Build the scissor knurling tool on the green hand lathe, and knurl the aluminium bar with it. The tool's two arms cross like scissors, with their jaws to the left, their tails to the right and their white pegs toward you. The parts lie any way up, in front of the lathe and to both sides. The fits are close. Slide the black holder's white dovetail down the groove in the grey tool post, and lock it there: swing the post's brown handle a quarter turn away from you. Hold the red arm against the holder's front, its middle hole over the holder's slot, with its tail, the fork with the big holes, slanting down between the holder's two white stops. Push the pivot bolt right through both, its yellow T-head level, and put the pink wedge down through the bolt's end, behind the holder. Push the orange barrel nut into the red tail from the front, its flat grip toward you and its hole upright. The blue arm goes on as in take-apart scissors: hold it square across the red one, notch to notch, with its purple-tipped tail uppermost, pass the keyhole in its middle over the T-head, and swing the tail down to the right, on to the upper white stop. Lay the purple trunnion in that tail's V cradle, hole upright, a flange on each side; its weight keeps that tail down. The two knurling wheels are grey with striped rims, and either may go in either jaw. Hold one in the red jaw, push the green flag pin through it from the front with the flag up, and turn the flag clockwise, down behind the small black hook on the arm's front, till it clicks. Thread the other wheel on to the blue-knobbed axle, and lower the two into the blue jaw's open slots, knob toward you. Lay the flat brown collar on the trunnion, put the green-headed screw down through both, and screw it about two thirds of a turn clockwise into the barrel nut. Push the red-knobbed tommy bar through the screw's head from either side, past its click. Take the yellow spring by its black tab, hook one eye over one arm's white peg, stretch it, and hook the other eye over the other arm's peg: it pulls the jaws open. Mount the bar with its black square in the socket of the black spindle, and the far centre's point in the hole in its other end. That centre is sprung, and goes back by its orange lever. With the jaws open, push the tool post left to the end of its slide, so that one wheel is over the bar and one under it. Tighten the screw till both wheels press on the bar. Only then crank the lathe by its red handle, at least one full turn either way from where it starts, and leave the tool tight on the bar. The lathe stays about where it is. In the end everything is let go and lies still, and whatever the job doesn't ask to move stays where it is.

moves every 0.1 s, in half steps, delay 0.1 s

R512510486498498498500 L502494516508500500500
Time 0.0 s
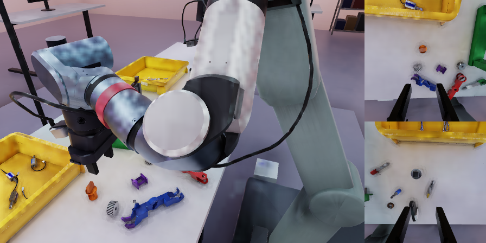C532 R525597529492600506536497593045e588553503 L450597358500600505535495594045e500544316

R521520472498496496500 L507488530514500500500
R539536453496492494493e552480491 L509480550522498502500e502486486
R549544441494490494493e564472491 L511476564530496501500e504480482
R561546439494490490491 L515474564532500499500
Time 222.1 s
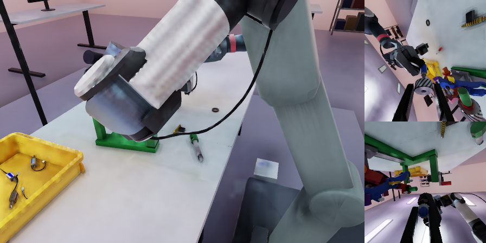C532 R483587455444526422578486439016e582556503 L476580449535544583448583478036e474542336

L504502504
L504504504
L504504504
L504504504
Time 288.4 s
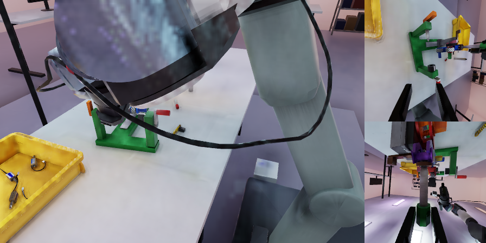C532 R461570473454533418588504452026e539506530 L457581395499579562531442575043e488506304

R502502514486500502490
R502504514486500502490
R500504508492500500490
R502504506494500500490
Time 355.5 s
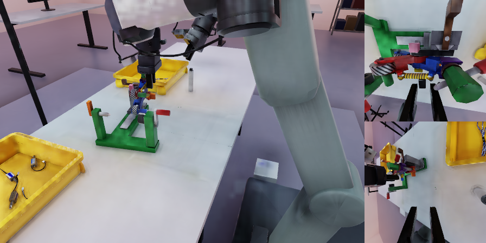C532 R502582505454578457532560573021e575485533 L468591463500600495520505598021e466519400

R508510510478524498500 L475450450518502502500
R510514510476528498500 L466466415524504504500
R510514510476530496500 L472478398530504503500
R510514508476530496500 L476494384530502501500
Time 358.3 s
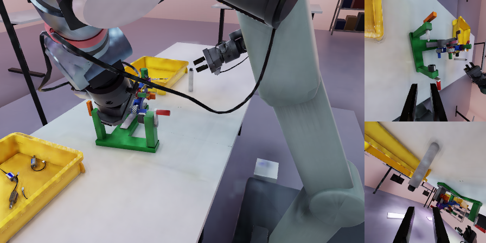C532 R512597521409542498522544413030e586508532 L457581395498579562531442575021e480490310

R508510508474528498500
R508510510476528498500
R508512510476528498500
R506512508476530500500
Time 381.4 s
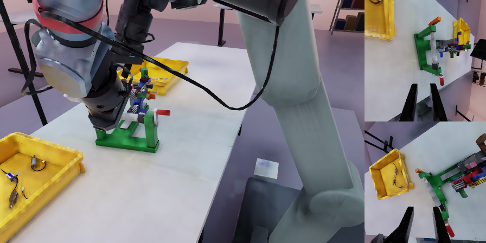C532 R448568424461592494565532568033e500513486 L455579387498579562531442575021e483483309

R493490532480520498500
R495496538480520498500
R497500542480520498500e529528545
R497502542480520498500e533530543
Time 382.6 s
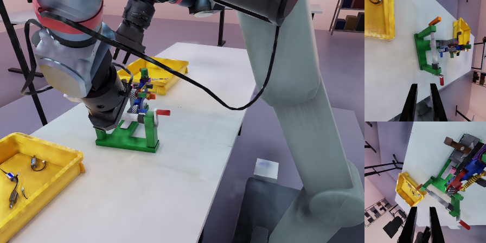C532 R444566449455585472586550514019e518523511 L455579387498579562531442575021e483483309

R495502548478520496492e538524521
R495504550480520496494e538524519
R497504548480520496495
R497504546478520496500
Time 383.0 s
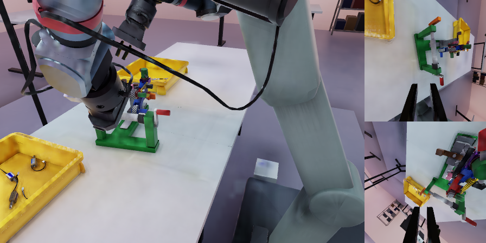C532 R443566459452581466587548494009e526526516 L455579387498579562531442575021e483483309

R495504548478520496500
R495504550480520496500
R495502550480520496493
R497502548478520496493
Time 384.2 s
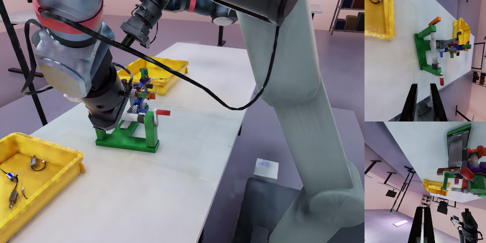C532 R439566489441564451576525440000e541533522 L455579387498579562531442575021e483483309

R504530520476516494500
R508536512476516496500
R514548500476516496500
R516552496476516494500
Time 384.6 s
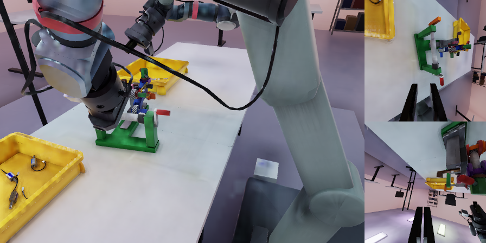C532 R440572493436557448569511428000e545537520 L455579387498579562531442575021e483483309

R520556492476516494500
R518554494476516494500
R518556492474514494500
R516554494474514496500
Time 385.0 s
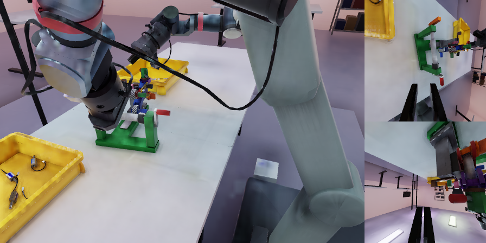C532 R444582491432550446560496420000e550545516 L455579387498579562531442575021e483483309

R518558492474514494500
R518558492474514494500
R518556492474512494500
R518558494474512494500
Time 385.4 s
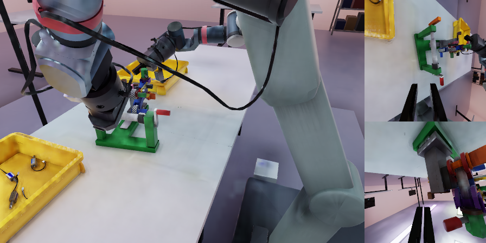C532 R447593490428542444552479417000e553552509 L455579387498579562531442575021e483483309

R516548494478510496500e499528462
R514540492482508496500
R506520496490506498500
R502506498
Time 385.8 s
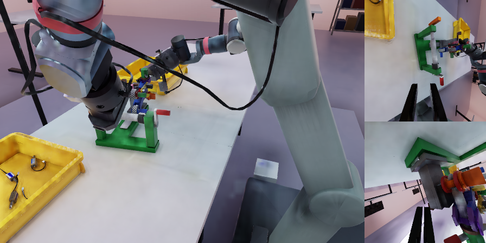C532 R450602489426536443546466418000e553556503 L455579387498579562531442575021e483483309

hold
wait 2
R498500488
R494498478498498498500
R494500476
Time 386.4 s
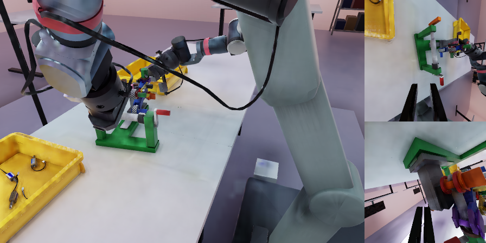C532 R449602488425535444545465418000e554557502 L455579387498579562531442575021e483483309

R494498480
R494498474
R495500464
R493500456
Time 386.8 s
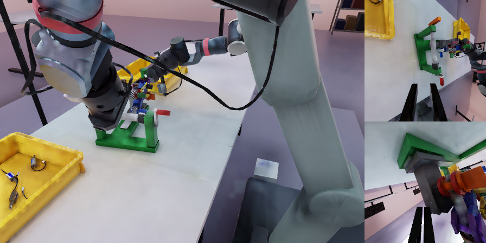C532 R448602484426536444545465418000e553558501 L455579387498579562531442575021e483483309

R493500456
R495498456
R495498456
R495500456
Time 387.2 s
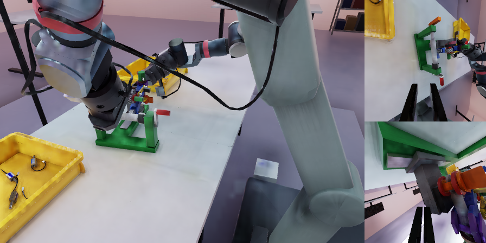C532 R446602477425536444545465418000e554559499 L455579387498579562531442575021e483483309

R495500456
R495500456
R495498456
R495498456
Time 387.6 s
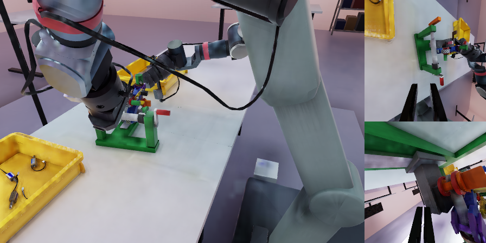C532 R445602470426536444545465418000e554560497 L455579387498579562531442575021e483483309

R495500456
R497500470
R500498484
R500498492
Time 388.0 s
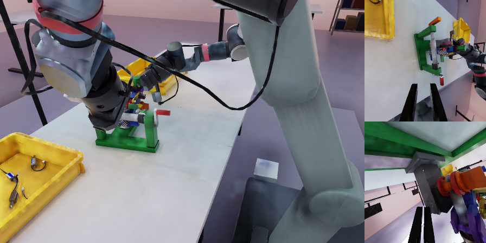C532 R444602465426535443545464418000e553561495 L455579387498579562531442575021e483483309

R500498492
R500498492
R500498492
R500498494
R500498494
R500498492
R500500490
R500500490
R500500490
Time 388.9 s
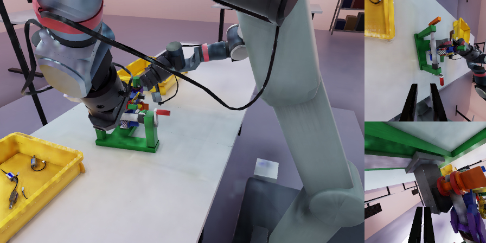C532 R444602464426536443546464418000e553561495 L455579387498579562531442575021e483483309

R500500490
R500500488
R500498488
R500498490
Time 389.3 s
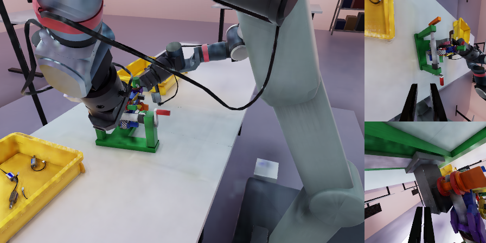C532 R444602463426536443545464418000e553561495 L455579387498579562531442575021e483483309

R500500490
R500500490
R498500490
R500500490
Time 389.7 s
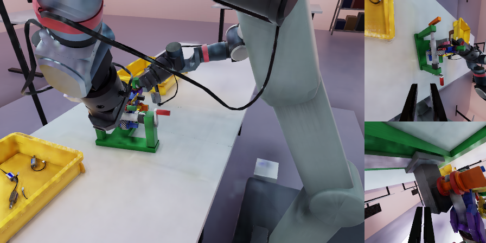C532 R444602462426535443546464418000e553561495 L455579387498579562531442575021e483483309

R500500492
R500500494
R500500492
R500500490
R500500488
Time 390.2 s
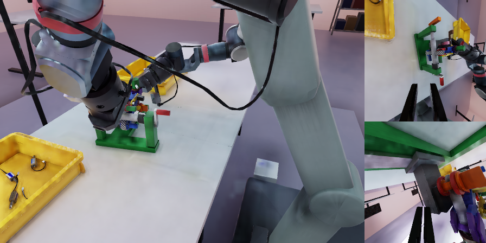C532 R444602461426536443546464418000e553561494 L455579387498579562531442575021e483483309

R500500500
R500500500500500500500
hold
hold
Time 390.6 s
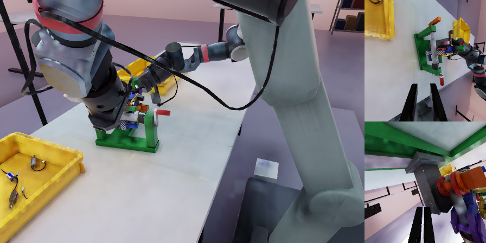C532 R443602461426536443545465418000e553561494 L455579387498579562531442575021e483483309

hold
hold
R508498516500498502500
R517496532502494504500
R519492530506486510500
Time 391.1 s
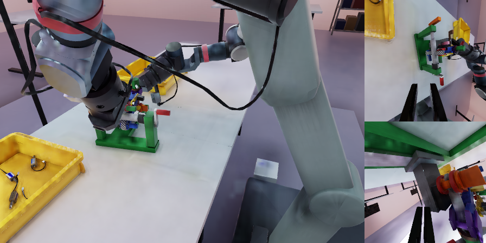C532 R444601462427535442548465419000e553561495 L455579387498579562531442575021e483483309

R516484516508478516500
R510478508508474518500
R508476510510474520500
R510474510510474522500
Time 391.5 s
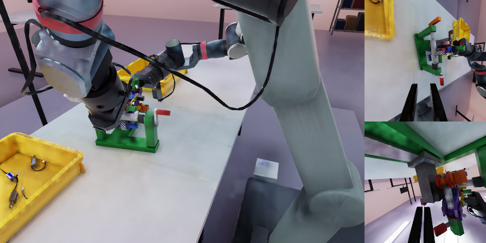C532 R448598464434530431565477428000e551559497 L455579387498579562531442575021e483483309

R510474510510474520500
R510476508510474520500
R510474508510472520500
R510476508510472520500
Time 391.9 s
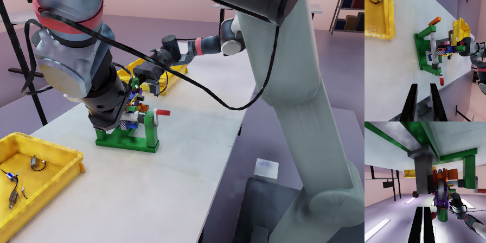C532 R452593464446526420582494443000e545556500 L455579387498579562531442575021e483483309

R508474508510472522500
R510474508510474520500
R510474508510474520500
R512476506510472520500
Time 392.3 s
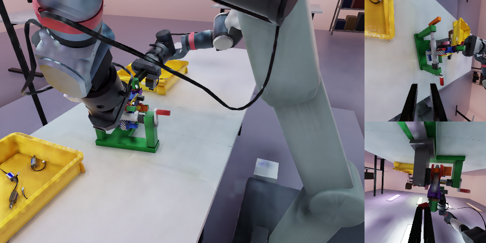C532 R455588465461525412592511463000e538551502 L455579387498579562531442575021e483483309

R510476506510472520500
R510474506510472520500
R510476506510472520500
R510476506510472522514
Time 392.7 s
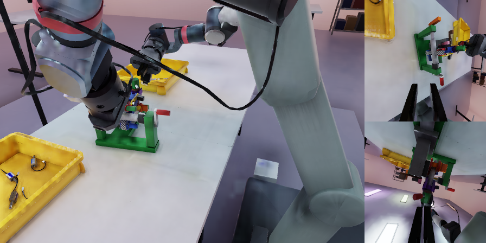C532 R458583465477527406595528485000e530545504 L455579387498579562531442575021e483483309

R510476506510472520507
R512476506510472520505
R510474504510472522500
R512476504510472520508
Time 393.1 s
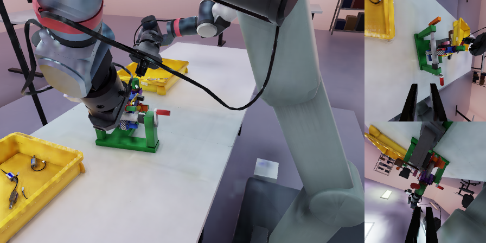C532 R461578465494532405590543509007e522539504 L455579387498579562531442575021e483483309

R512476506510472520506
R510476506512472520509
R510476506512472520506
R512476506510472522509
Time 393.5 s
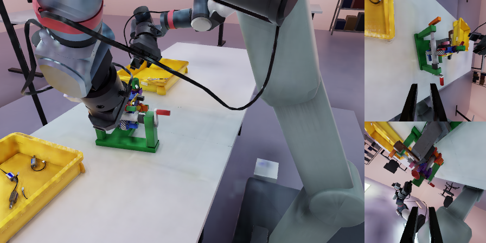C532 R465573466509539409578554531018e517533503 L455579387498579562531442575021e483483309

R512476506510472522506
R512476504510472522509e492468514
R512476504510472522506e492466518
R514480510512472520509
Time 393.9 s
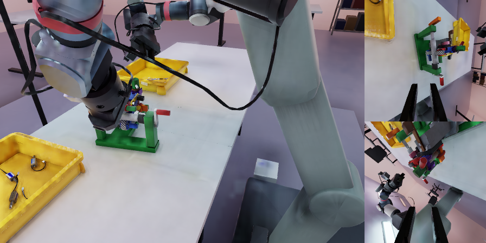C532 R468568466522548415559563550029e515528505 L455579387498579562531442575021e483483309

R512478506510472520506
R510478504512472522505
R510478506512470522500
R506484504510470522500
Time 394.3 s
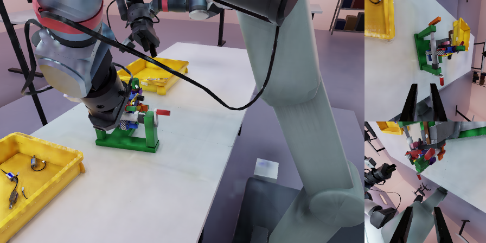C532 R471564467531559425536565566037e514523507 L455579387498579562531442575021e483483309

R504488500510472520500
R500494496510472520500
R494500494510472522500
R490506490510472522500e484470492
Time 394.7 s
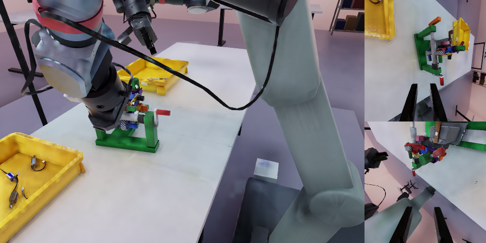C532 R471562466537569438510564577038e512518507 L455579387498579562531442575021e483483309

R486510486510470522500e482466490
R484512490512472522500
R484514486510472522500
R484514484510472520500
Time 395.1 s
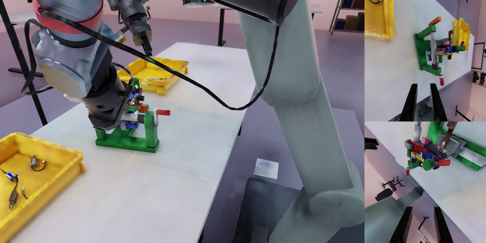C532 R469565464537579452483557580038e509513504 L455579387498579562531442575021e483483309

R482514482510472520500
R482514482510470522500e486474486
R484514484510470522500e488472490
R482514490512472522500
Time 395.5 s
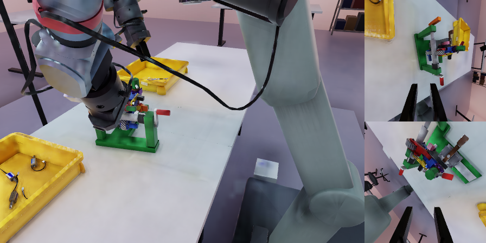C532 R466568460534588466457546577038e506510500 L455579387498579562531442575021e483483309

R482516486510472522500
R484514482508470522500
R482514484508470522500
R482514484510470522500
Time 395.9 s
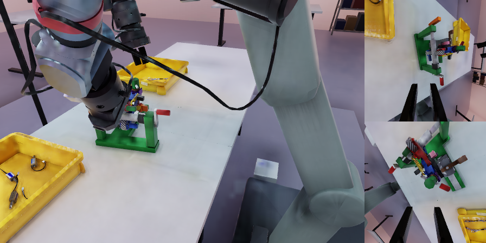C532 R462572457525595480434532568038e504508498 L455579387498579562531442575021e483483309

R484514482510472520500e492484490
R482514482510472520500e494484490
R482512486510470522500
R484512484508470522500
